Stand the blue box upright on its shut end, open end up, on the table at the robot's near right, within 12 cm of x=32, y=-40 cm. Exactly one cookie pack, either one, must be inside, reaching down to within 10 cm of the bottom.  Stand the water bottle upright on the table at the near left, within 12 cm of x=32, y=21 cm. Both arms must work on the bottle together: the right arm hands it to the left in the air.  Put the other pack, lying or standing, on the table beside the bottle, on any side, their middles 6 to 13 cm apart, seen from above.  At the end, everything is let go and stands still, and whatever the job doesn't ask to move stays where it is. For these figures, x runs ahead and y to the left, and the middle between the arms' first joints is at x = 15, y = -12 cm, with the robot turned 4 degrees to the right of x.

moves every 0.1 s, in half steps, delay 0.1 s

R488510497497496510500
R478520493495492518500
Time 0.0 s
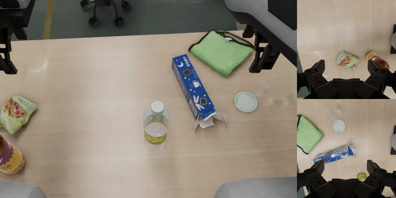C561 R557628348498600501498501400085e558545229 L432628350498600500496500400085e431544231

R461538487490484531500
R449554483487478541500
R441566478483476549500
R439570478483476551500
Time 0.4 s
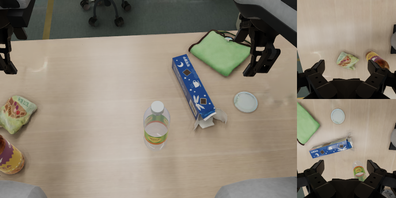C561 R552632347485599498505499400085e560544231 L432628350498600500496500400085e431544231

R437570480483474551500
R437568480483474549500
R437568480483474549500
R437566480483476549500
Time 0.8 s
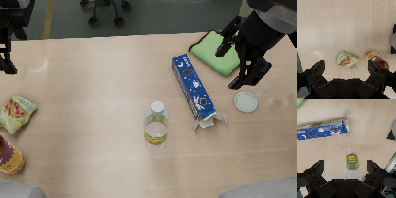C561 R542641343458590486521494402085e566541241 L432628350498600500496500400085e431544231

R439566480483476549500
R441566478483474549500
R441564480483474549500
R445560484483476547500
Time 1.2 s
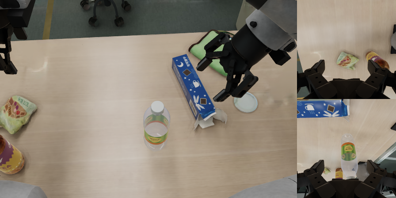C561 R534649340442578475533495406085e568538253 L432628350498600500496500400085e431544231

R460544493486482535500
R468540500488484529500
R472532502490486525500
R472528500490486525500
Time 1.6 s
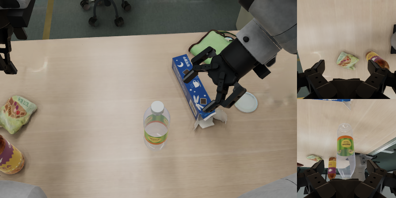C561 R528656337432564465542496410085e566536269 L432628350498600500496500400085e431544231

R474526500490488523500
R482520503493492518500
R484520503495494514500
R486516503495494514500
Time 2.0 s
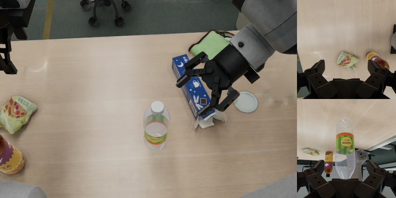C561 R525659336428555459548497412085e562537280 L432628350498600500496500400085e431544231

R484514501495494516500
R482514501495494516500
R484518501495494516500
R488516503495494512500
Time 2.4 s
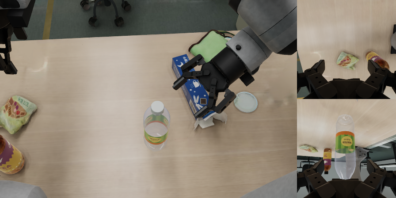C561 R523660336426551456550499414085e560538284 L432628350498600500496500400085e431544231

R492512505495496508500
R493508508498498506500
R493504508
R494502506
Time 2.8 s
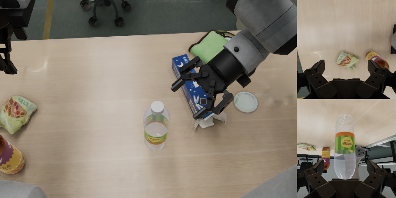C561 R523662336426549454552499415085e559539289 L432628350498600500496500400085e431544231

R494502504
R496504502
R498504502
R500504502
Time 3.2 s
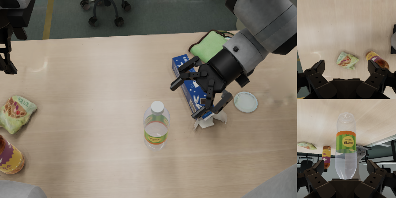C561 R522662336425547454552500415085e558539290 L432628350498600500496500400085e431544231

hold
hold
hold
hold
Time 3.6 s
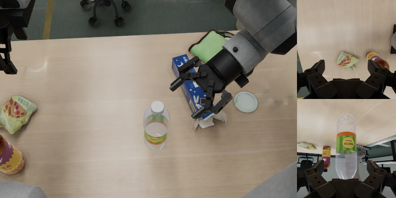C561 R522662336425547454552500415085e558540291 L432628350498600500496500400085e431544231

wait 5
R481508487
R464518476
R446530462
R437542452
R453538459
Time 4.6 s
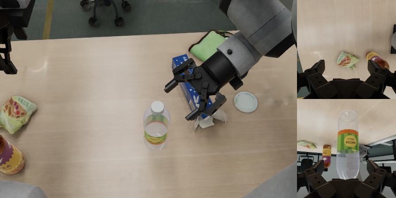C561 R517663334424545454552500415085e557540291 L432628350498600500496500400085e431544231

R458538461
R466536468
R468536470
R474532474
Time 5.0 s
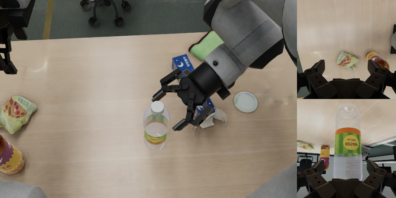C561 R509667329424545453552500415085e554540291 L432628350498600500496500400085e431544231

R478530474
R481528479
R483526481
R485526481
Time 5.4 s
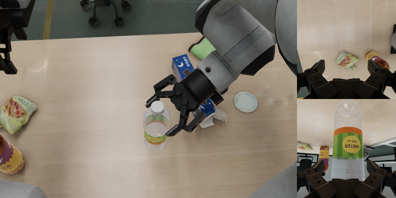C561 R506669327424545453552500415085e553540292 L432628350498600500496500400085e431544231

R487526481
R487526481
R487526481
R491524483
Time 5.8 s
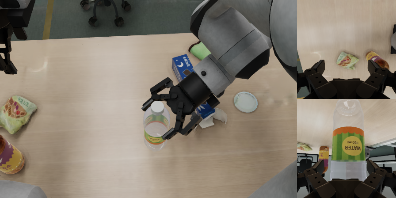C561 R503671326424545454552500415085e552540292 L432628350498600500496500400085e431544231

R495520486
R499518490
R501516490
R503516492
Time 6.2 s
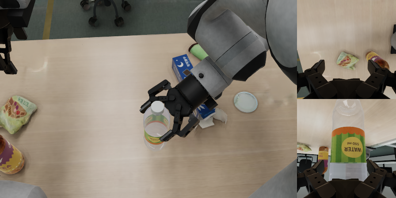C561 R503671325424545453552500415085e552540292 L432628350498600500496500400085e431544231

R503516492
R501512492
R500508494
R500504496
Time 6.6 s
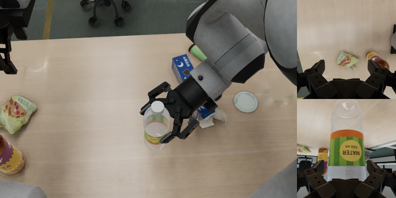C561 R503673324425547454552500415085e551540293 L432628350498600500496500400085e431544231

hold
hold
hold
R502498502500500500460
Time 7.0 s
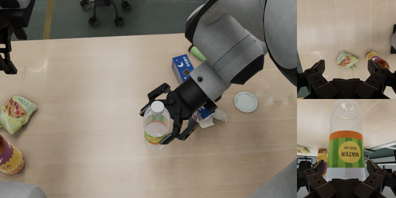C561 R503674324425547454552500415085e551540293 L432628350498600500496500400085e431544231

R502498502500500500460
R502498502500500500460
R502498500500500500460
R500498500500500500460
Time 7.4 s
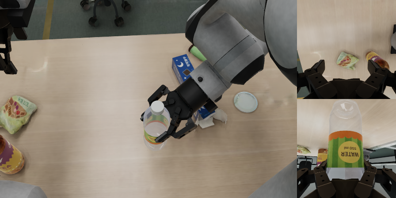C561 R503674324425547454552500415060e551540293 L432628350498600500496500400085e431544231

R500498500500500500460
R500498500500500500460
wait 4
R500476500 L510496495498506494500
R500454500 L519494489495512488500
R490432501 L535488480491520477500
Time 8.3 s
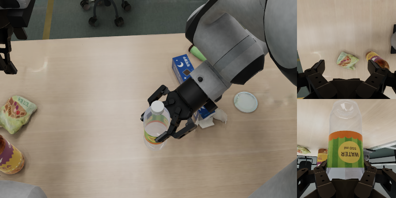C561 R503674324425547454552500415059e552540292 L433628350499600500495500400085e431544231

R480410501 L548482473488528469500
R458404497 L556478468486532463500
R442406494 L560476466485534461500
R429422487 L562476464485534461500
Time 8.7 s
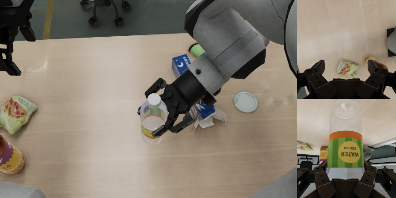C561 R500667326425548455552500414059e554539287 L438626347511599495483497402085e428544231

R419440487 L562476464485536461500
R410454490 L562476466485536461500
R406464494 L562476468483536461500
R406466498 L560476470483536461500
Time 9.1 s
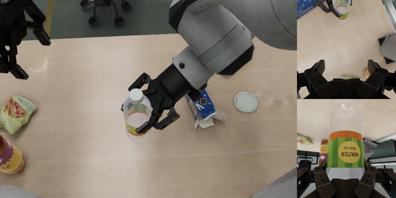C561 R488661324425548454553501415059e554537281 L447623341529595485464496407085e422544232

R408466504 L560478472482536463500
R429466507 L543486485484526473500
R433468512 L539488489486524475500
R439472512 L537490490485522477500
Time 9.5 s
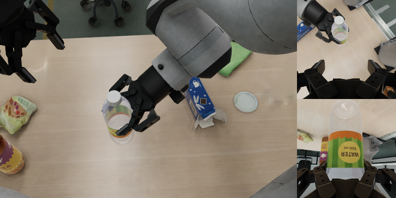C561 R478660323426548454553501415059e552537281 L454620337539589476451498413085e419543234

R439474514 L535488488485522477500
R445476510 L529490492487518481500
R449478511 L522492495489516483500
R453480511 L520492497491512485500
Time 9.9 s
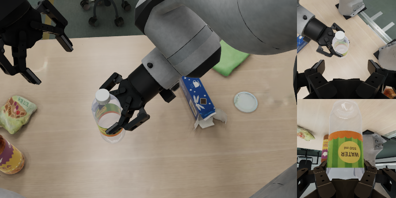C561 R474659324425548454553501415059e551537281 L458619335544585470444499417085e418543237

R455480511 L518494497491512487500
R457480511 L516494497491510489500
R457478511 L516494499491510489500
R457478509 L516494499491510489500
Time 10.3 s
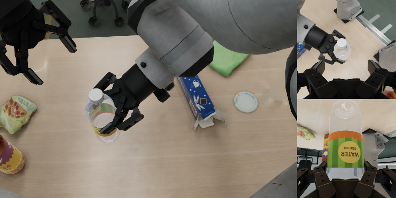C561 R470659324425548454553501415059e549538281 L459618334546583467441500419085e417542238

R457478509 L514494501491510489500
R463478510 L512496501493508491500
R469480510 L510496503492506493500
R473480510 L508498503492504493500
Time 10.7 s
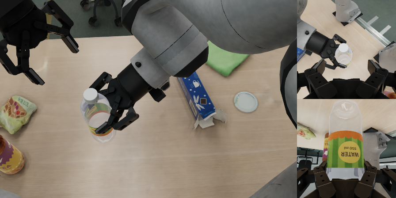C561 R468659324425548454553501415059e549538282 L460618333547581465439501421085e417542240

R475480508 L508496503492504493500
R475478508 L508498503494504494500
R475478508 L506498504494504496500
R480480507 L504500504
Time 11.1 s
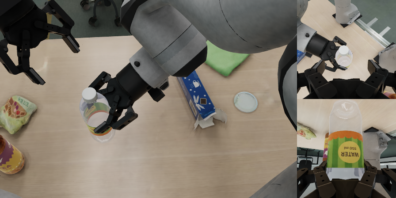C561 R467658325425548454552501415059e548538282 L461617333548580463438501421085e417541241

R486486505
R494492502
hold
R504500498
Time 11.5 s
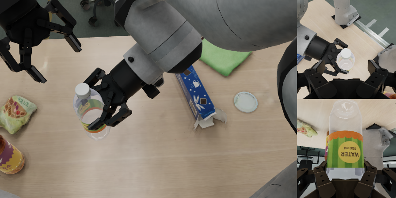C561 R464656325425548454552500415059e548538282 L461618334548579461437500422085e417540244

R504500498 L500498496
hold
hold
hold
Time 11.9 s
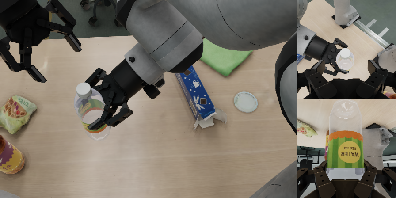C561 R465656325425547454552499415059e548538282 L461618334548578461437500422085e417540244

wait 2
L513516489502498500477
L527534484502498500477
L536550476502498500478
L540558475504498502493
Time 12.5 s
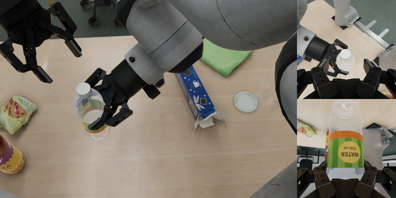C561 R465656325425547454552499415059e548538282 L463619333549578460437499422062e417540244

L536558474
L527546480
L521538483506498502500
L517530485506498502500
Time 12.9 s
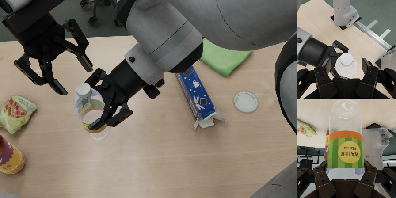C561 R465656325425547454552499415059e548538282 L467625331548577459437498423062e417540244

L517528487506498500500
L517526487506498500500
L515528487508498501500
L515528487508498503500
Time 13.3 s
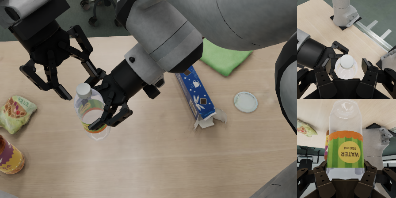C561 R465656325425547454552500415059e548538282 L469628329548577459437498423062e417540244

L513526487508498503500
L511520489508498503500
L509516493508496501500
L506512494508496501500
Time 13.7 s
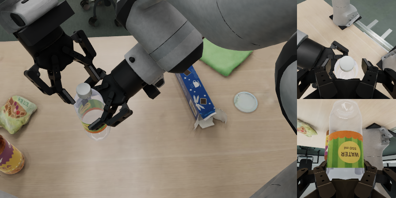C561 R465656325425547454552500415059e548538282 L470630328548577459437498423062e418540244

L506510494506496500500
L504510494506498500500
L504510494506498500500
L504510494506498502500
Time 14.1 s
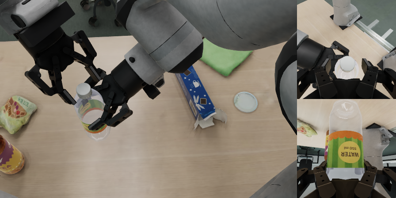C561 R465656325425547454552500415059e548538282 L470631328548578460437499422062e417541243

L504506494
L502502496
hold
hold
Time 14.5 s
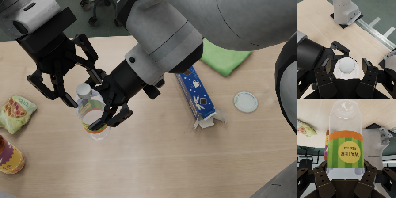C561 R465656325425547454552499415059e548538282 L471631327548579462437501422062e417541241

hold
hold
hold
hold
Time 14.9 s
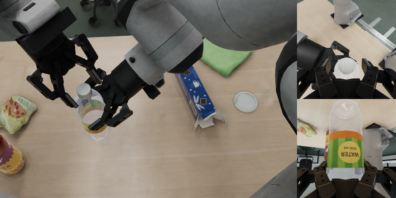C561 R465656325425547454552500415059e548538282 L471631327548579462438500422062e417541241

hold
hold
hold
L498500502500500500460
L498500502500500500460
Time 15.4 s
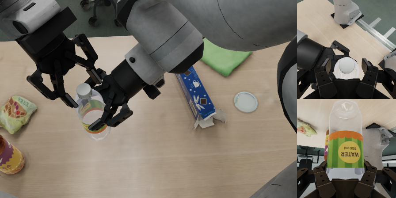C561 R465656325425547454552500415059e548538282 L471631327548579462438500422061e417541241

L498500502500500500460
L498500502500500500460
L500500504500500500468
L500500504500500500469
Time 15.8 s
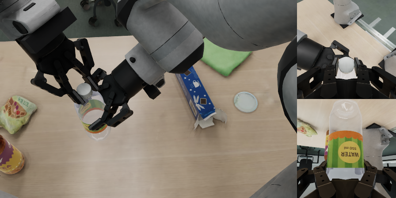C561 R465656325425547454552500415059e548538282 L471631327548579462438500422031e417541241

L500500504500500500469
hold
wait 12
R500500500500500500526
R500500500500500500526
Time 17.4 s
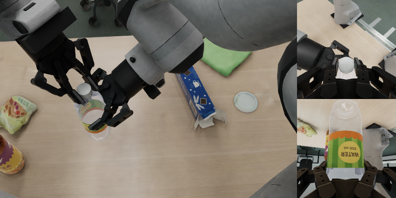C561 R465656325425547454552500415059e548538282 L471631327548579462438500422031e417541241

R500500500500500500526
R500500500500500500520
R500504498498500498507 L502496498
R502506498 L504492494
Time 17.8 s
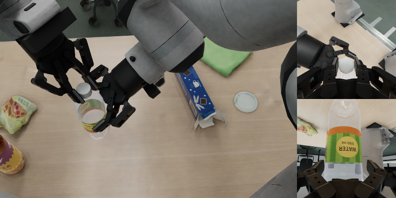C561 R465655326424547454552501415085e548538282 L470633328548579462439499421031e417541242

R502508498 L504490494
R502508498 L504490494
R500508498 L503490492
R500508498 L503490492
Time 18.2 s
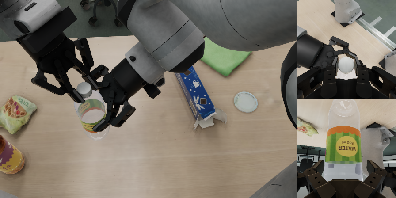C561 R465655326424547454552500414085e548538282 L470632329548579462438500421031e417541242

R500508498 L503492492
R500508498 L503492492
R519496509 L503492492
R541482523 L503492492
R564472536504496498500 L481496483500506498490
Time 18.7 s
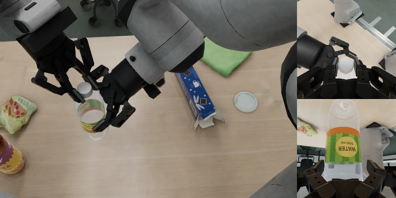C561 R466655325425547454552499415085e549538282 L471632328547579462438500422030e417541242

R581462551506494498500 L460500471500512498490
R586466560516486497500 L434506462500516500490
R586474560522480493500 L413512456500518502490
R581492555531472492500 L403516454500518502490
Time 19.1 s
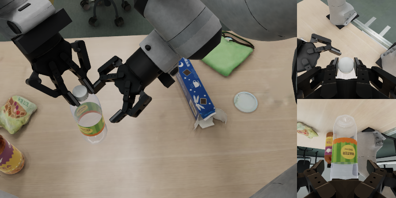C561 R477652332429551452557501418085e552537281 L466631325545578457431500427030e417542240

R575506551537464490500 L401518451502518500490
R573514549539460491500 L403520448502520500490
R575520551541458491500 L407522444502520502490
R577524555541458489500 L410522442502520502490
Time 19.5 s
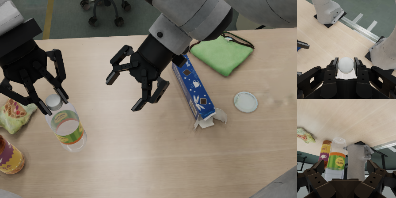C561 R487654337441563449571510430085e553537281 L453631319540578453424500435030e416543237

R578530559541458489500 L412524442502520502490
R578532561541458489500 L413532444502520500490
R578532561541458489500 L417540444502520500490
R578534561541458489500 L435560454502514500490
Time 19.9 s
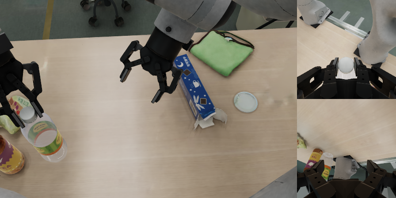C561 R498657343456576452584516449085e553537281 L441633313535579449417500444030e415545234

R578534561541458489500 L454576463500510502490
R578532561541458489500 L472566472500506502490
R578530559541456489500 L483552483
R580530557541456489500 L487536489
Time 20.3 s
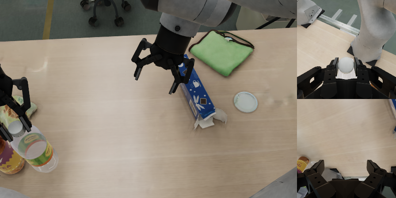C561 R507661349469586459593518468085e553537281 L437639309534578447415501447030e414545233

R581530553541456489500 L486526495
R583530550541458487500 L484524495
R583530546541458487500 L488522495
R583526544541456489500 L492516495
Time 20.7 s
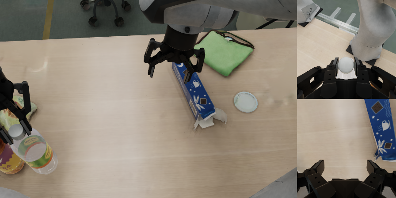C561 R518667358484595473599514493085e554537281 L435642309532579447415500448030e414545232

R580520539539458491500 L496508496
R562510528530468494500
R555506524526472494500
R551502521524474494500
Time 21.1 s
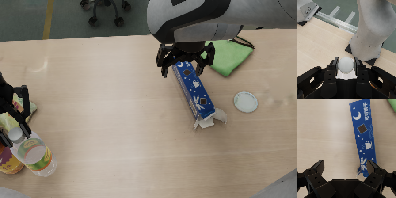C561 R526671363493599486599509512085e554537281 L435643308532579447415500448030e414545232

R547502521522474493500
R545502517520478495500
R537500512516482497500
R533498510514484499500
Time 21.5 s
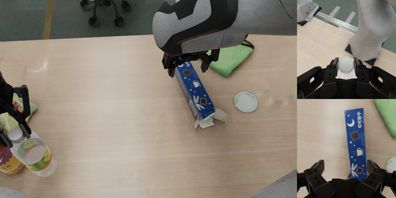C561 R531672366497600494598504521085e555537280 L435643308532579447415500448030e414545232

R531496510514486499500
R533496512514486497500
R533496512514484497500
R533498510514484497500
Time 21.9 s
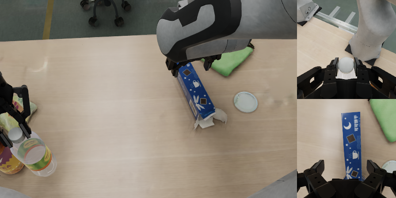C561 R533673368498600498597502526085e555537280 L435643308532579447415500448030e414545232

R528496508512486499500
R524494504510490499500
R520492503506492500500
R518490503506494500500
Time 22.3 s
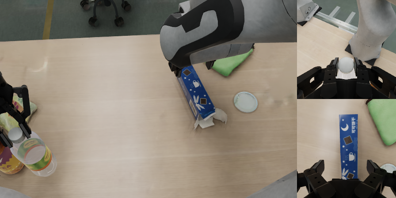C561 R534674368499600501596501529085e555537280 L435643308532579447415500448030e414545232

R518490503506494500500
R518490503506494500500
R514492501504496500500
R510494499
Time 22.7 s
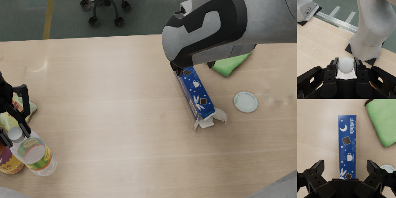C561 R536673369499600502595500531085e556537280 L435643308532579448415500448030e414545232

R504496498
hold
hold
hold
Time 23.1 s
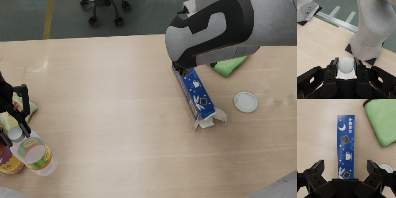C561 R537672369499600503595500531085e557537278 L435643308532579448415500448030e414545232

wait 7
R500526500504500500500 L500510500
R500548498510500503500 L500518500
R500574496514500505500 L500526500
R500590494514500505500 L502534500
